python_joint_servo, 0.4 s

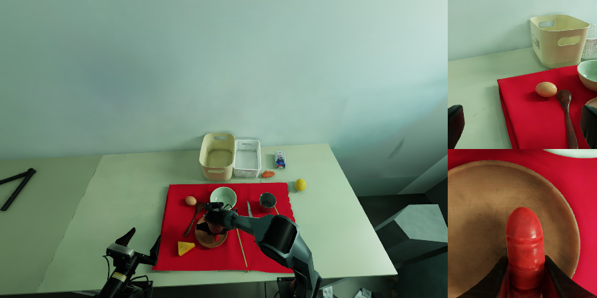R joints 56 114 -70 -6 48 60, 231 -5 40, 11 1 -99, -2 -100 -2, 25. L joints -14 1 0 -6 19 9, 172 247 188, 94 -26 -23, -28 -96 -6, 100. Camera -76 -53 920, 67 0 -75, -3 -100 -3
right.servo_j([0.973, 1.986, -1.224, -0.106, 0.843, 1.050])
right.gripper.move(0.025)
left.servo_j([-0.238, 0.011, 0.003, -0.100, 0.324, 0.154])
left.gripper.move(0.100)

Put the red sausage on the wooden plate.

right.servo_j([0.974, 2.005, -1.214, -0.123, 0.828, 1.059])
right.gripper.move(0.018)
